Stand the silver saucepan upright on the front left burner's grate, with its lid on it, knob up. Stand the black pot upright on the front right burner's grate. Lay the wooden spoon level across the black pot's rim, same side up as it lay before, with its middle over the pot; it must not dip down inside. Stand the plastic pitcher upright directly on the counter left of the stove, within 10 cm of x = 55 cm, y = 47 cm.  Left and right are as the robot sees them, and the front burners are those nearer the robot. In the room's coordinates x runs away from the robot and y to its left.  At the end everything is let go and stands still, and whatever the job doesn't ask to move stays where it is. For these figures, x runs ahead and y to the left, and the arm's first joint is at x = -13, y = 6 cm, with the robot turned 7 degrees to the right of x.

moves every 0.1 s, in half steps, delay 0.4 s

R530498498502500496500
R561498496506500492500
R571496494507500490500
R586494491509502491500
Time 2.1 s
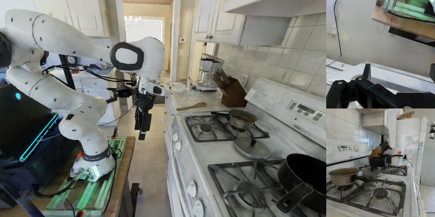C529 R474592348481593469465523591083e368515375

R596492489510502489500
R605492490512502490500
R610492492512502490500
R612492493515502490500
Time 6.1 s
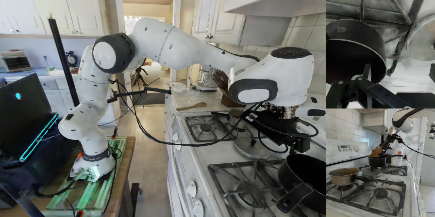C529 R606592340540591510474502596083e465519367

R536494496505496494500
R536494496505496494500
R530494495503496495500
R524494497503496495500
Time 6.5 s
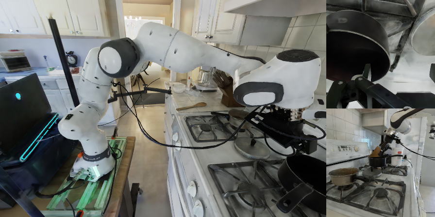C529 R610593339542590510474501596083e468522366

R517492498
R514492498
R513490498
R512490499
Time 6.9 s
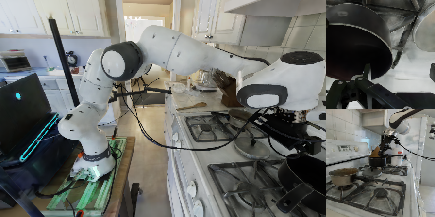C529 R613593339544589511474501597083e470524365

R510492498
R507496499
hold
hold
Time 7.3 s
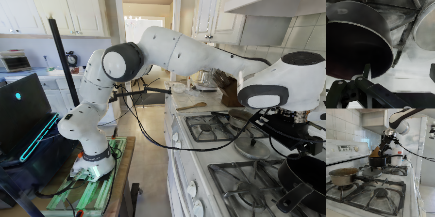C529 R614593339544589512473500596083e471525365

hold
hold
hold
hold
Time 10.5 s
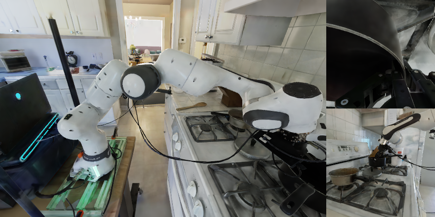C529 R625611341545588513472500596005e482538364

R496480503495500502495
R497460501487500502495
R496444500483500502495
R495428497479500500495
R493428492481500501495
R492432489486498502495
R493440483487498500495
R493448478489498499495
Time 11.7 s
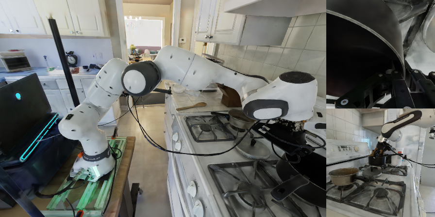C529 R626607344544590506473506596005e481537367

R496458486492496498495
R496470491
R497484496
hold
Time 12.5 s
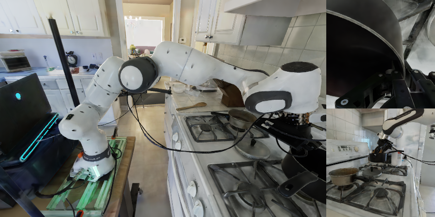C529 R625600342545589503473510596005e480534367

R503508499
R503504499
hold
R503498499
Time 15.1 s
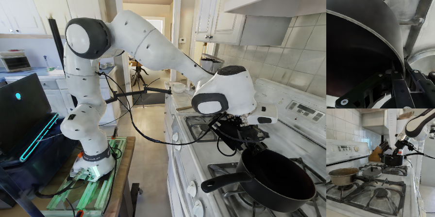C529 R584603340546589497482512598005e447508370

R489506508
R491506509
R494506508
R495508509
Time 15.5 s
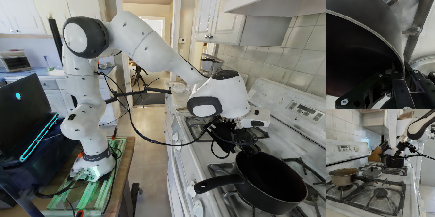C529 R581607340546589496483513598005e446508370

R497510510
R500506509
R502502510
R504500509504502497540
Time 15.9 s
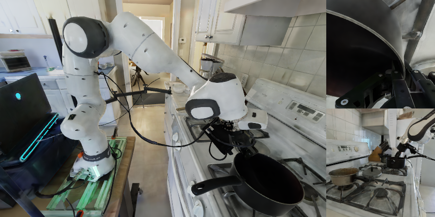C529 R579608340546589496483513598005e446508370

R504498509504502497540
R503498511504502497538
R495508513504502500529
R493514514505502503520
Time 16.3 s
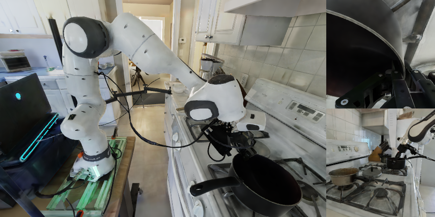C529 R579610340546589496484513598006e446508370

R492516511505502503512
R491516509
R493514505
R495508502
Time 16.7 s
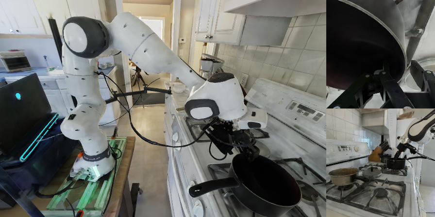C529 R580607340548588495484514598038e446507370

hold
hold
hold
hold
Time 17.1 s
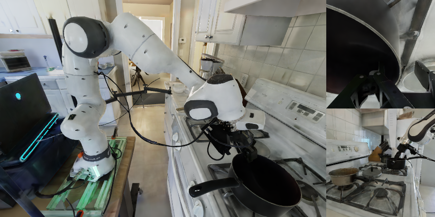C529 R579609341547588497485512598045e446507370

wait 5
R484468501
R468436501
R463406523502502501506
R460386542503506499506
R481416562504510500516
R504454579507512499511
R522490586508514502509
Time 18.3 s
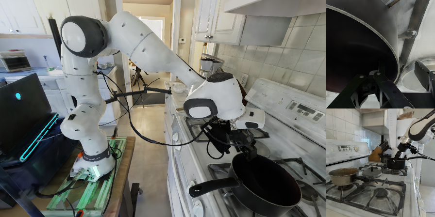C529 R578606342547588498484511598046e443507370

R539512586508516502511
R550514581506516501511
R559512576506516501511
R566512573504516500513
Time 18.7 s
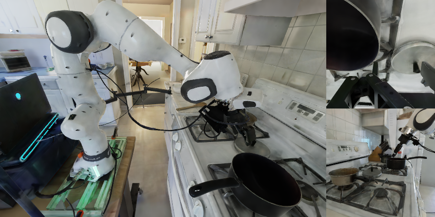C529 R577593351548588500487507599063e436504371

R570510573504516500509
R570510573504518500508
R571510576504518500500
R570510577506516501500
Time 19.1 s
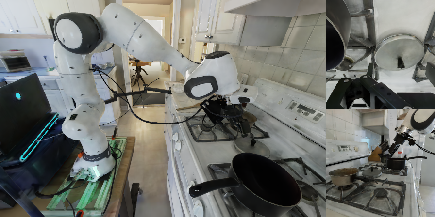C529 R582595364547588502492501600075e439505373

R568510577506516501500
R570510577506516501500
R570510577504516500500
R569510579504516500500
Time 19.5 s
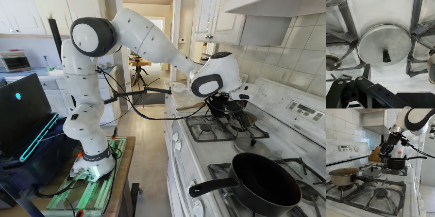C529 R589596376547588504499497600083e446507375

R554508553502514501500
R551508549500512500500
R547506543500512500500
R546506542500512500500
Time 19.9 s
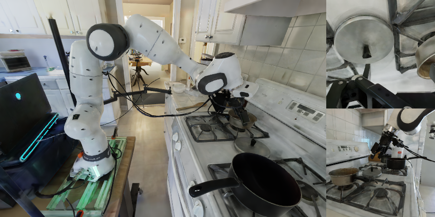C529 R597597389547588506505491599083e453511379

R541506542500510500500
R538504536500510500500
R532504526498508499500
R527502521498508499500
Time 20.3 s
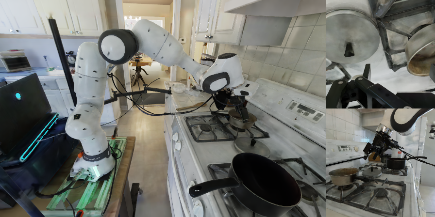C529 R603598397547588506509488599083e458514381

R524502519498508499500
R522502518497508501500
R521502520497506501500
R522502518496506500500
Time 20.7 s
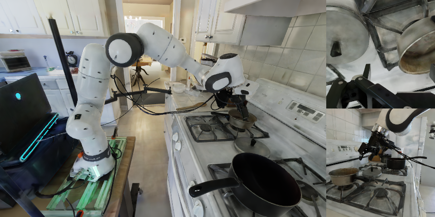C529 R606599402548588507511486598083e461517383

R519502515496506498500
R518502514496506498500
R514502507496506500500
R512502507496506500500
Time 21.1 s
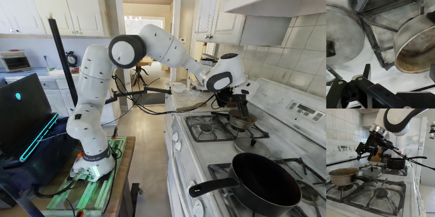C529 R608599404548588508513485598083e463518384

R512500504496504500500
R510500503494504499500
R510500503494504499500
R508502502494504499500
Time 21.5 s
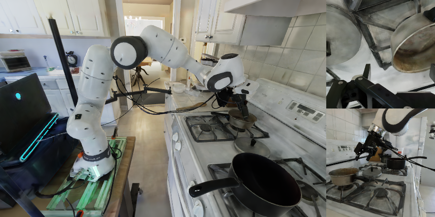C529 R609599406548588508513484598083e464519385

R508502502
R506502501
R504500497
R502500496
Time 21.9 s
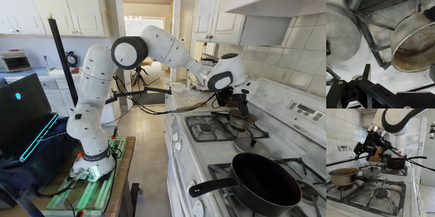C529 R610599406548588507514485598083e464519385

hold
hold
hold
hold
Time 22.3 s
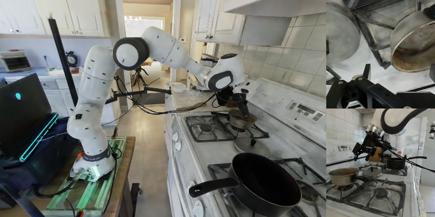C529 R611600407548588505515486598083e465520386

hold
R513526500
R527552501
R534560500
R546574499
R556578500
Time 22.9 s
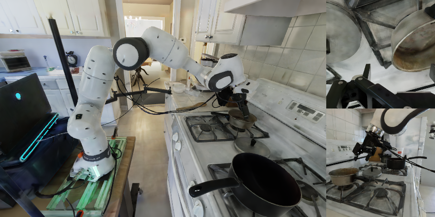C529 R611600406548588504515487598083e465520386

R554566501505500496500
R549552501505500494500
R545540505505500494500
R537526506507500495500
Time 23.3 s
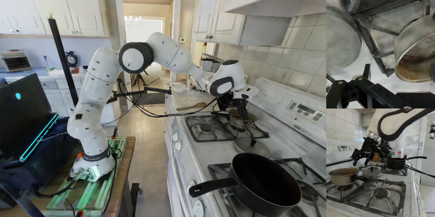C529 R613609406546589503516488598083e470524387

R530518507507500495500
R524510506507500495460
R518504505509500496460
R515500506509500496460
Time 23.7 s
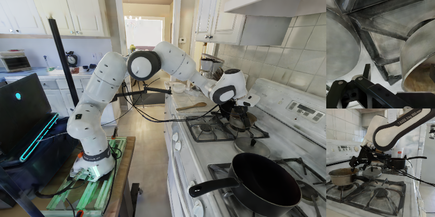C529 R618618406546589502516490598083e475530388

R513498505509500496460
R511498506509500496460
R510498507509500496460
R509498505506500497460
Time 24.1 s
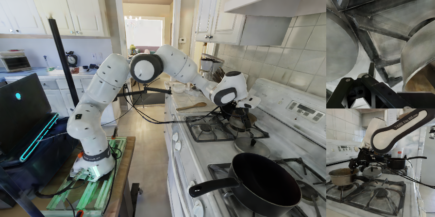C529 R620620406546589502516490598066e477533389

R505500503504498497467
R504500502503498499476
R501500503500496500485
R498500499500498500494
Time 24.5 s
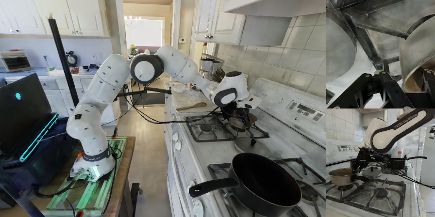C529 R621620406547588503516488598029e478533388

R498500499498498499495
R498500499498498499495
hold
hold
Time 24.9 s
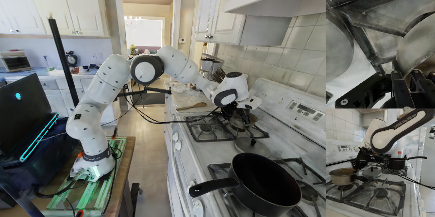C529 R622620407548587505516485598006e478534388

hold
hold
R496482498502500501495
R496462498504500502495
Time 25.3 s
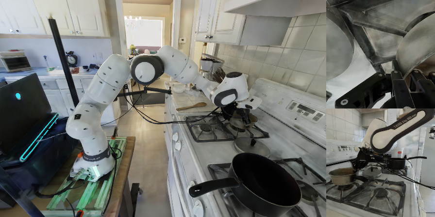C529 R622619407548587505515486598006e478534388

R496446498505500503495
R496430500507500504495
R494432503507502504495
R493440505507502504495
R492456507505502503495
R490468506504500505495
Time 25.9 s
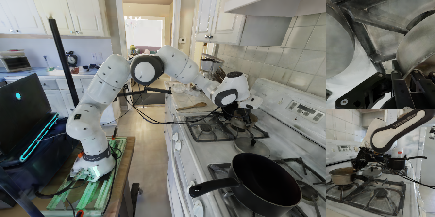C529 R622618406549587506515486598006e478533387

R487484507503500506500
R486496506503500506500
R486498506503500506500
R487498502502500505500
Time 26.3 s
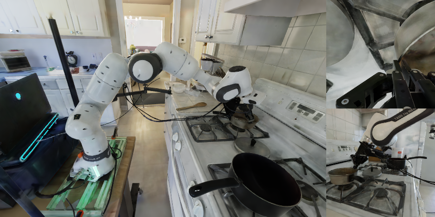C529 R623611406550586507515484598003e477532386

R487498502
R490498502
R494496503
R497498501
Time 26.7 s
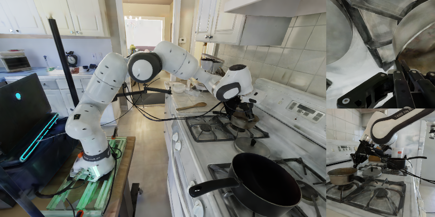C529 R623610406549587508515483597000e476531386

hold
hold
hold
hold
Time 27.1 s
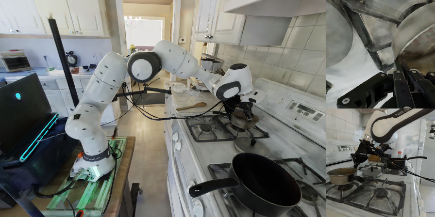C529 R621610407547588508515483597000e476531386

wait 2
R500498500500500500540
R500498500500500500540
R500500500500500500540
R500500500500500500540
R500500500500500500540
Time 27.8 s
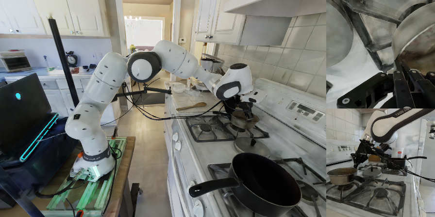C529 R621610407547588508515483597001e476531386

R500500500500500500540
R500500500500500500532
R500500500500500500523
R500500500500500500514
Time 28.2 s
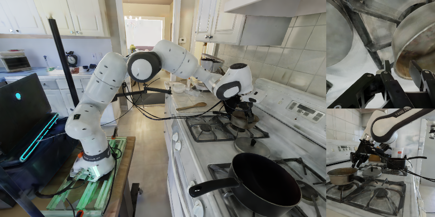C529 R621610407547588508515483597034e476530386

R500500500500500500505
hold
hold
hold
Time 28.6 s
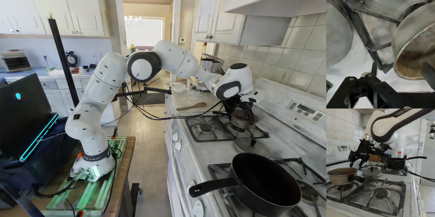C529 R621610407547588508515483597067e476530386

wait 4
R501520498498504499500
R502538496494508499500
R504550497492510498500
R513556498493510496500
R519550499492508494500
R524542497492506494500
R523528494494506495460
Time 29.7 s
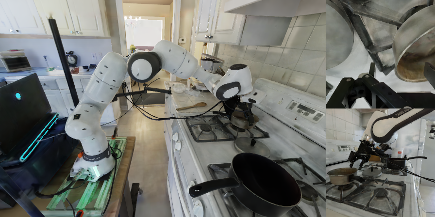C529 R621611407546588508516483597070e476531386

R521514495494506495460
R521506495494506495460
R521502495494506495460
R520502497494506495460
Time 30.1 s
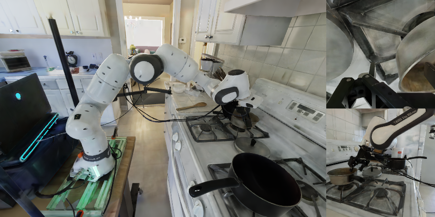C529 R621618407546589507517484597069e477533387

R520504497494506495461
R519506499494504495470
R513506500497502496480
R510506498499502497489
